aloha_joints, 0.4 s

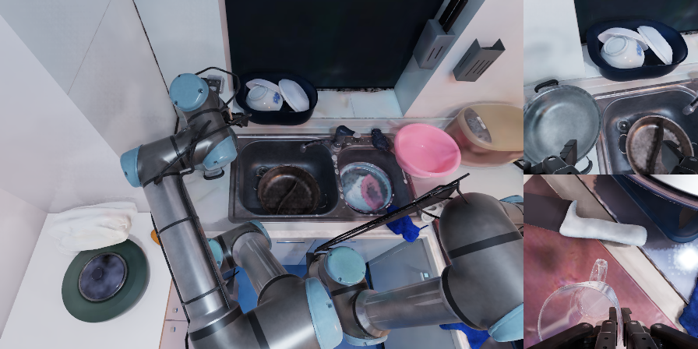R joints -164 -108 -105 -53 92 -126, 35 -802 50, 5 -5 -100, -79 61 -7, 8. L joints -61 -52 -116 -80 70 -148, 378 163 342, 47 -13 -87, -15 -99 6, 88. Camera -168 42 1004, 48 1 -87, 4 -100 1
[-1.073, -0.908, -2.016, -1.399, 1.225, -2.578, 1.00, -2.867, -1.881, -1.836, -0.929, 1.608, -2.206, 0.09]

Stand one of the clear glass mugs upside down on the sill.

[-1.500, -0.971, -2.163, -1.066, 1.174, -2.777, 1.00, -2.854, -1.823, -1.630, -1.223, 1.630, -2.272, 0.00]
